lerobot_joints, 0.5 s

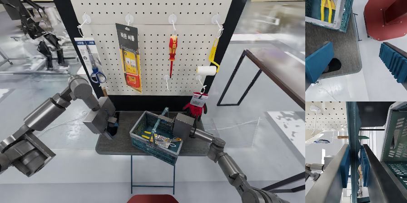R joints 128 -95 -71 -24 84 68 -30, 496 -47 254, 47 88 -1, -1 -1 -100, 13. L joints -134 -85 135 -83 -46 102 52, 422 196 256, -4 -23 -97, -98 22 -1, 67. Torso joints 247. Base. Camera 58 0 827, 71 0 -71, 0 -100 0
{"right_j1.pos": 128.5, "right_j2.pos": -95.2, "right_j3.pos": -71.5, "right_j4.pos": -24.2, "right_j5.pos": 84.3, "right_j6.pos": 67.8, "right_j7.pos": -30.3, "right_grip.pos": 17, "left_j1.pos": -133.9, "left_j2.pos": -85.0, "left_j3.pos": 135.0, "left_j4.pos": -83.3, "left_j5.pos": -45.8, "left_j6.pos": 102.5, "left_j7.pos": 52.0, "left_grip.pos": 90, "t1.pos": 246.8, "forward.pos": 0.0, "left.pos": 0.0, "turn_left.pos": 0.0}

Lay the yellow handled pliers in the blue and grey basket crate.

{"right_j1.pos": 128.5, "right_j2.pos": -95.1, "right_j3.pos": -71.2, "right_j4.pos": -23.8, "right_j5.pos": 84.6, "right_j6.pos": 67.9, "right_j7.pos": -30.6, "right_grip.pos": 61, "left_j1.pos": -133.8, "left_j2.pos": -84.6, "left_j3.pos": 134.8, "left_j4.pos": -83.9, "left_j5.pos": -45.9, "left_j6.pos": 102.8, "left_j7.pos": 52.0, "left_grip.pos": 90, "t1.pos": 246.8, "forward.pos": 0.0, "left.pos": 0.0, "turn_left.pos": 0.0}
